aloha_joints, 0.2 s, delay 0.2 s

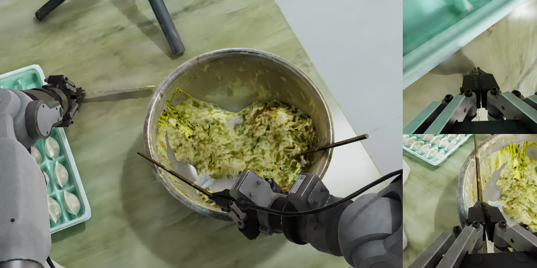R joints -151 -53 58 115 87 23 32, 405 -42 128, 54 51 -67, 68 -73 -1, 6. L joints 24 -85 -20 -39 -108 17 -42, 711 135 14, 50 -35 -79, 81 -13 57, 1. Camera 114 59 1065, 39 -11 -91, -26 -97 0
[0.412, -1.482, -0.351, -0.687, -1.882, 0.303, -0.736, 0.01, -2.642, -0.928, 1.007, 2.007, 1.516, 0.401, 0.552, 0.06]

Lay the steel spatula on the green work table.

[0.411, -1.481, -0.349, -0.683, -1.883, 0.302, -0.733, 0.30, -2.642, -0.928, 1.007, 2.007, 1.516, 0.401, 0.552, 0.19]
